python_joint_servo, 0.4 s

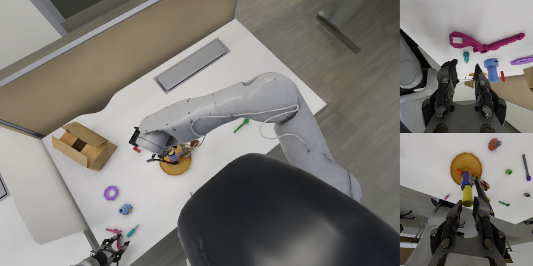R joints 37 -88 -34 -85 50 35 59, 400 15 246, 5 -1 -100, 49 -87 3, 25. L joints 23 0 17 -95 -104 39 -20, 238 410 53, 9 -49 -87, 99 15 1, 35. Camera 189 17 1007, 24 -18 -95, -61 -79 0
right.servo_j([0.648, -1.538, -0.601, -1.476, 0.873, 0.609, 1.031])
right.gripper.move(0.025)
left.servo_j([0.399, 0.009, 0.290, -1.659, -1.810, 0.672, -0.344])
left.gripper.move(0.035)

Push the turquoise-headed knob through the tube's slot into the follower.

right.gripper.move(0.007)
left.servo_j([0.402, -0.007, 0.294, -1.647, -1.826, 0.674, -0.333])
